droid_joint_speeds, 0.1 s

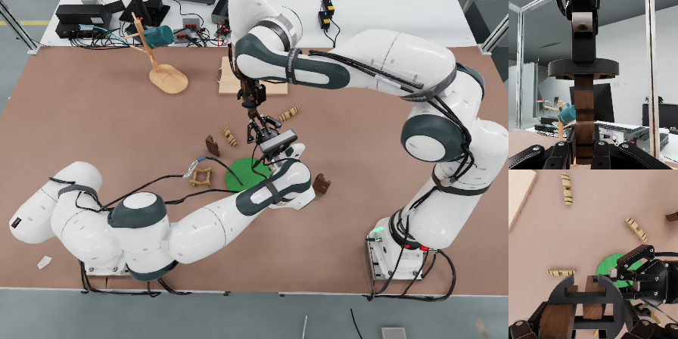R joints 56 15 0 -86 0 101 115, 359 3 367, 1 0 -100, -86 -51 0, 83. L joints -126 68 59 -90 41 95 -121, 344 -6 291, 85 49 17, 50 -87 1, 21. Camera -281 -27 1123, 44 2 -90, 2 -100 -1

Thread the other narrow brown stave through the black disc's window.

[0.00, 0.00, 0.00, 0.00, 0.00, 0.00, 0.00, 0.51, 0.00, 0.00, 0.00, -0.01, 0.00, 0.01, -0.01, 1.00]
